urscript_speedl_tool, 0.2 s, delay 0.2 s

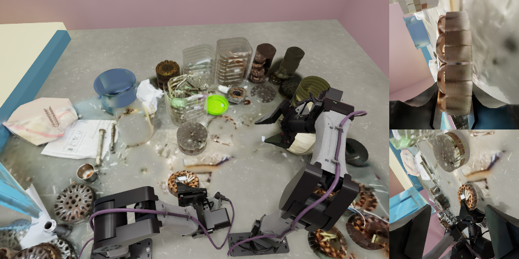R 239 602 414, -56 67 48, 52 74 -43, 75. L -50 787 278, -16 45 88, 0 89 -45, 28. Camera 837, 0 82 57, 100 0 0

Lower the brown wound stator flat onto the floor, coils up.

speedl(in_tool([0.000, 0.000, 0.000, 0.00, 0.00, 0.00]), a=5) # right
rq_move(35) # right
speedl(in_tool([0.002, 0.006, -0.002, 0.07, 0.00, 0.02]), a=5) # left
rq_move(255) # left
